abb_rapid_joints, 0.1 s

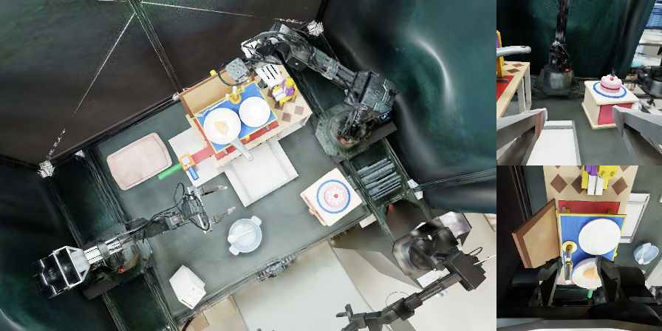R joints -53 -4 -17 18 102 -50, 234 -204 367, -6 31 -95, -100 -6 5, 46. L joints 0 -13 52 12 -33 -15, -26 31 254, -12 -99 -10, -99 11 10, 62. Camera -109 9 1459, 12 -7 -99, -48 -88 0
T_ROB_R: MoveAbsJ [-52.8,-4.0,-17.4,17.6,101.7,-49.9], vmax, fine, tool0;
T_ROB_R: g_MoveTo 45.8;
T_ROB_L: MoveAbsJ [-0.1,-13.3,51.5,12.4,-33.0,-15.0], vmax, fine, tool0;
T_ROB_L: g_MoveTo 62.4;

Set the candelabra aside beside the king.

T_ROB_R: MoveAbsJ [-50.0,0.2,-24.4,17.1,101.9,-46.2], vmax, fine, tool0;
T_ROB_R: g_MoveTo 45.5;
